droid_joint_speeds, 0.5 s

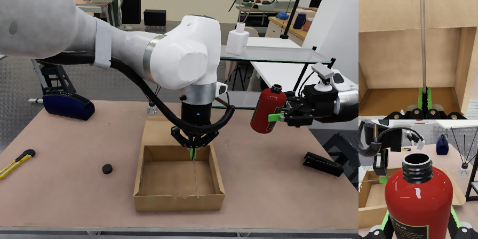R joints 44 -27 -54 -147 60 111 -123, 421 -262 221, 9 97 -24, 100 -9 0, 70. L joints -59 5 8 -113 -9 113 -46, 321 -40 134, -16 -2 -99, 2 -100 1, 3. Camera -54 20 554, 78 -3 -62, 0 -100 4

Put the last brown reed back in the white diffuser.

[0.00, 0.00, 0.00, 0.00, 0.00, 0.00, 0.00, 0.66, 0.04, -0.29, -0.01, 0.20, 0.17, 0.06, 0.36, 0.99]
